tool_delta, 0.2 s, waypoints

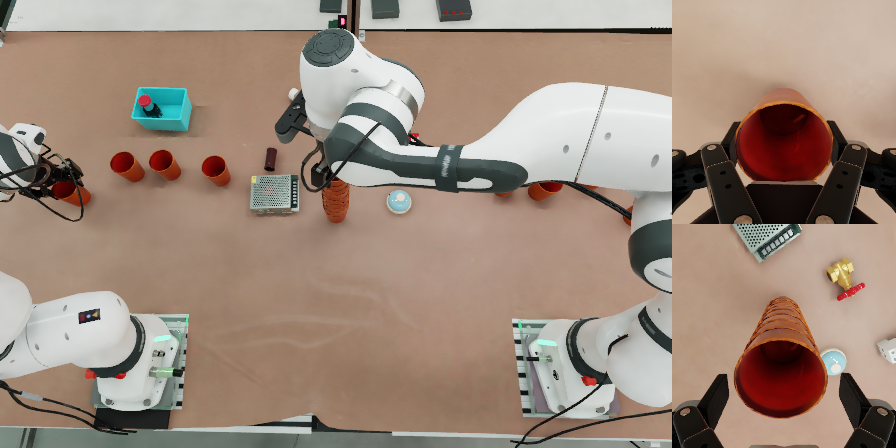R -7 773 388, 1 100 0, 52 -1 85, 88. L -743 996 443, -2 100 4, 85 -1 53, 68. Camera 1061, -1 95 32, 100 1 0

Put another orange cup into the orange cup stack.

R479517458500501506501 L477532439499501511460
